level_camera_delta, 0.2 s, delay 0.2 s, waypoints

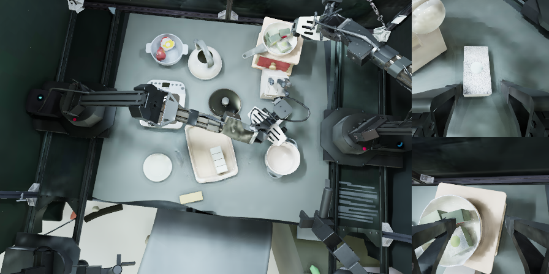R 325 881 535, -18 83 53, 97 23 -3, 62. L 265 1039 270, 57 72 39, 64 -10 -76, 55. Camera 1056, 1 98 20, 100 -1 0

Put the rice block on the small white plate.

R500500500500500500500 L505496504500499497499
